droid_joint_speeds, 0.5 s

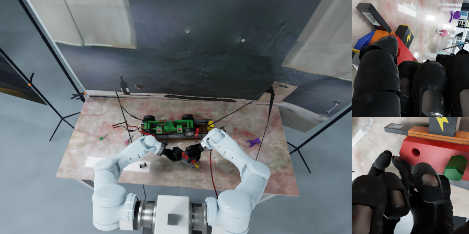R joints -39 -52 16 -71 -134 -36 -70, 370 -104 57, 0 0 -100, 29 -96 0, 28, tips -32 -123 201, -7 -160 189, -6 -127 125, 12 -123 117, 18 -112 91. L joints 47 -63 -17 -63 140 1 62, 402 -26 39, 34 -41 -85, -50 -84 21, 0, tips 14 142 198, 14 135 183, 4 121 123, 13 120 110, 29 119 94. Camera -91 -23 1274, 54 3 -84, 5 -100 0

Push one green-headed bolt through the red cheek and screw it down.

[0.00, 0.00, -0.01, 0.01, 0.00, 0.00, -0.01, 1.00, 0.013, -0.010, -0.001, 0.008, 0.012, -0.008, 0.000, 0.000, 0.000, 0.000, 0.000, 0.000, 0.000, 0.000, 0.000, 0.00, 0.00, 0.00, 0.00, 0.00, 0.00, 0.00, 1.00, 0.000, 0.000, 0.000, 0.000, 0.000, 0.000, 0.000, 0.000, 0.000, 0.000, 0.000, 0.000, 0.000, 0.000, 0.000]
